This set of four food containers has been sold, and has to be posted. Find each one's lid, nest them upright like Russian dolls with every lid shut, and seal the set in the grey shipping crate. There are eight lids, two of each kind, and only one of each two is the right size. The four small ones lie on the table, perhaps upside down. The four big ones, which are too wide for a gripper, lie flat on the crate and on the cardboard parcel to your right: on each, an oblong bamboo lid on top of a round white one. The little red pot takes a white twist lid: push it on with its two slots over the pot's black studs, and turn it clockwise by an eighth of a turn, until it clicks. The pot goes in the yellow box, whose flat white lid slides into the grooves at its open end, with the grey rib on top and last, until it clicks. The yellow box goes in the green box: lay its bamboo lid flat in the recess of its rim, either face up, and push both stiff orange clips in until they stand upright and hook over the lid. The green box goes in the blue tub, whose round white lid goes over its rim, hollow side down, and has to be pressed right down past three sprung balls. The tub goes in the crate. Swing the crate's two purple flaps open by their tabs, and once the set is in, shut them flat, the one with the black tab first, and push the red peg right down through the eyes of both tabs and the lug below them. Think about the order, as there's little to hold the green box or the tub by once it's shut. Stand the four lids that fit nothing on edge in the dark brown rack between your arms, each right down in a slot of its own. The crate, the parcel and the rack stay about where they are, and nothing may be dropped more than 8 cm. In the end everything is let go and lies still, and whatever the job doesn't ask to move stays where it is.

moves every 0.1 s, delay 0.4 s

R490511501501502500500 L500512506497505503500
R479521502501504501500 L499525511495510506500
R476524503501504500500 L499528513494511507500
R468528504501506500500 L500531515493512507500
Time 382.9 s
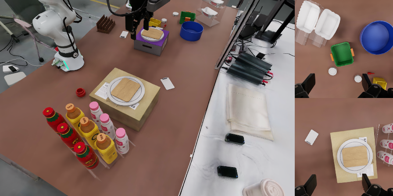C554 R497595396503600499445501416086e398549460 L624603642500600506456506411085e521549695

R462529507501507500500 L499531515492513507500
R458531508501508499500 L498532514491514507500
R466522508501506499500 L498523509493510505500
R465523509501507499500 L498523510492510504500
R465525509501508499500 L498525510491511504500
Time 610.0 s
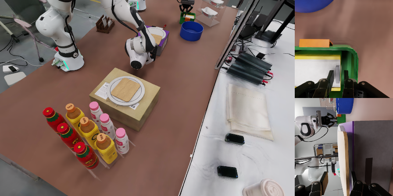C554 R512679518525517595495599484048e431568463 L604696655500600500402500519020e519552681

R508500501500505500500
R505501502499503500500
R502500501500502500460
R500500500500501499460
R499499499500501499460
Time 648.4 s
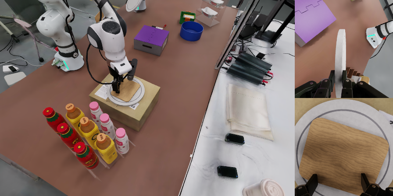C554 R470673391503600500489500401082e394547461 L489632611457571445427437475014e462557750

R492509488500485504500 L444485515509512492490e492511509
R493509488500484504500 L443488515510512491490
R493509489500485504500 L448489514509511492490
R493509488500485504500 L446491513509511492490
R493509488500484504500 L445493512510512492490
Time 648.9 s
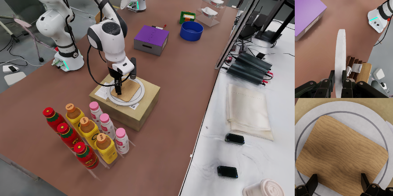C554 R471673389503600500509500400082e395547461 L473627614462582456415451482014e458563756

R493509488500486504500 L449496511511511493490
R493509488500485504500 L447498509512511492490
R494509488500484504500 L445500506513511492490
R494509488500485504500 L448501505513511493490
R495509488500485504500 L447501504513511493490
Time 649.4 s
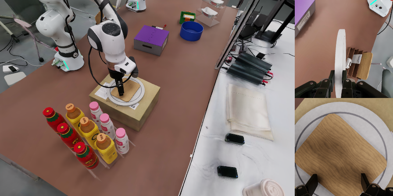C554 R471673387503600500529499404082e396548460 L457625615472590467406468491014e455564756

R495509488500484504500 L448502504514511492490
R495509488500485504500 L453501504514510492490
R495509488500485504500 L453501503514509492490
R496509488500484504500 L453500503514509491490
R496510488500485504500 L457499504514508491490
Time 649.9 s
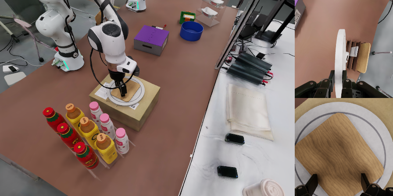C554 R472673384504600500549498413082e397548460 L438627614486596478401486504014e454561749

R497510488500484504500 L455501502514508492490
R497510488500484504500 L457502500513507492490
R497510488500485504500 L464501500512506494490
R497510489500485504500 L472503498511503497490e507485456
R498510489500486504500 L480504497509501500490e509487462
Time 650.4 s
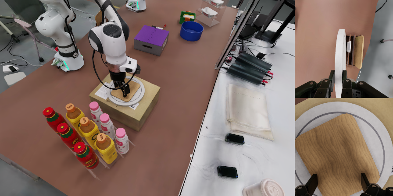C554 R473673383504600500564497423082e398549459 L423629613498599487401500515014e452557739

R498510489500487504500 L486505498508499501490
R497510490500490504500 L490504500507498502490
R497510490500491504500 L492504501506498502490
R497510490500491504500 L494504503505498501490
R497510490500492503500 L495505504505498501490
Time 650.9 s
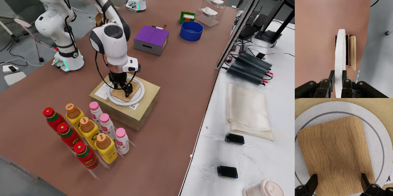C554 R474673382503600500578497437082e399549459 L411632609506600493403508524014e451553726

R497510490500492503500 L496505504504498501490
R497510490500493503500 L496505504504498501490
R497510490500494503500 L497504504504498501490
R497510490500493503500 L498501506505497501490
R498510490500491503500 L499499507505497501490
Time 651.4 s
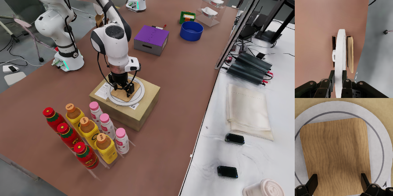C554 R475673381503600500584498446082e400550458 L409636607505600495403506524014e451552720

R497510491500493503500 L499497507504497501490
R497510491500496503500 L499496508504498501490
R496510492500498503500 L499496508504498501490
R496510492500499503500 L500497508504498501490
R496510492500499503500 L500497508504499500490
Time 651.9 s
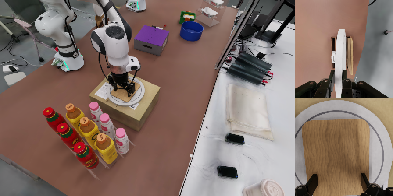C554 R476673380503600500589497454082e401550458 L408638606506600495403507524014e450552719

R496509492500499503500 L501498506503499500490
R496509492500499503500 L501498504
R496509492500499503500 L501500502
R496509492500499503500
R496509492500499503500
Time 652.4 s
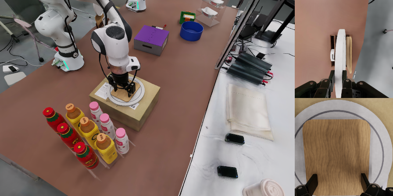C554 R476673380503600500590497456082e401550458 L408637607505600498403505522014e452552718

R496510492500500503500
R496510492500500503500
R496509492500500503500
R496509492500500503500
R496509492500500503500
R494498491500500503492 L501506499
R492486490500500503492 L501511499
R484481486500500503465 L502517499
R476479483500500503473 L502521498
R467481481500501503460 L502524495
